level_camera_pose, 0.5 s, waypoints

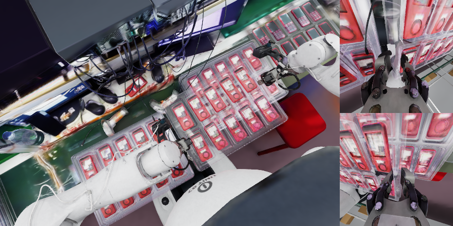R 389 776 283, -26 97 -4, 84 24 48, 20. L 64 784 26, 38 90 23, 77 -45 46, 22. Camera 849, 0 98 19, 100 0 0
R597694321474597496584524548020 L516696256538590523577455546022

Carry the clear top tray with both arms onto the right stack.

R627697333474597497586524545000 L544699271540589521579455542000
